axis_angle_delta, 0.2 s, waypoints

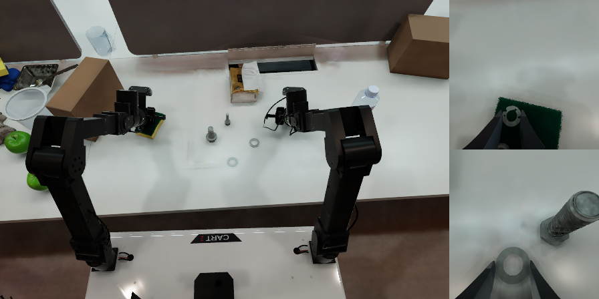R 477 -279 13, 65 -7 -75, -11 -99 0, 36. L 491 231 34, 68 -10 -72, -16 -99 0, 19. Camera -130 -44 832, 50 0 -87, -3 -100 -2

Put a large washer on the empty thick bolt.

right position: 0.0 0.1 -0.2; rotation: 0.19 0.93 -0.32 0.5; gripper: 0.0
left position: -0.1 -0.1 1.1; rotation: -0.10 0.85 -0.51 0.8; gripper: 0.0
